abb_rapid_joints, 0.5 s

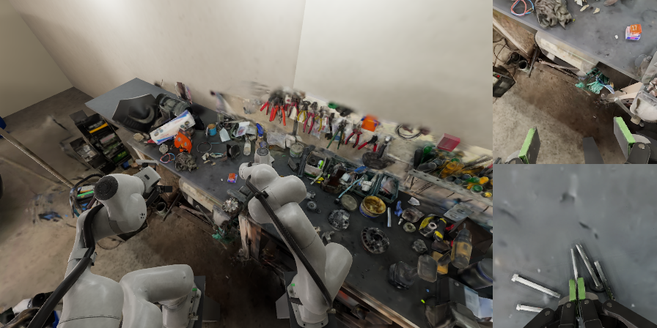R joints 45 46 -32 -103 34 149 1, 667 -136 14, 17 -2 -98, -9 -100 0, 4. L joints 5 -62 5 -160 0 127 10, 356 357 399, 50 0 -86, -1 -100 -1, 88. Camera -125 -31 1152, 63 -1 -78, -4 -100 -2
T_ROB_R: MoveAbsJ [45.2,45.6,-31.7,-102.8,34.1,148.7,1.4], vmax, fine, tool0;
T_ROB_R: g_MoveTo 4.0;
T_ROB_L: MoveAbsJ [5.1,-62.5,5.0,-159.5,0.2,127.3,10.4], vmax, fine, tool0;
T_ROB_L: g_MoveTo 87.6;

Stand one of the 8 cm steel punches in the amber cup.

T_ROB_R: MoveAbsJ [47.1,42.3,-34.1,-103.7,32.3,146.1,2.5], vmax, fine, tool0;
T_ROB_R: g_MoveTo 0.3;
